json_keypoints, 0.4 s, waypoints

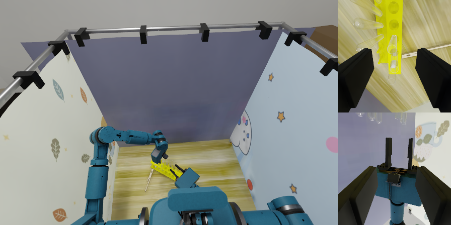R 373 29 232, 75 67 -1, -67 75 -2, 40. L 459 116 207, -1 -2 -100, -85 53 0, 44. Camera -77 71 1258, 68 -3 -73, -5 -100 -2
{"right": {"points": [283.0, -51.0, 232.4, 392.5, 6.5, 232.1, 352.5, 51.3, 231.0]}, "left": {"points": [460.5, 118.1, 326.7, 432.4, 133.0, 206.7, 486.2, 99.3, 206.7]}}

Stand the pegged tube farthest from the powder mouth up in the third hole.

{"right": {"points": [283.1, -49.4, 233.7, 392.6, 8.2, 233.7, 352.6, 52.9, 232.7]}, "left": {"points": [460.5, 118.3, 335.7, 432.4, 133.3, 215.6, 486.9, 99.0, 215.8]}}
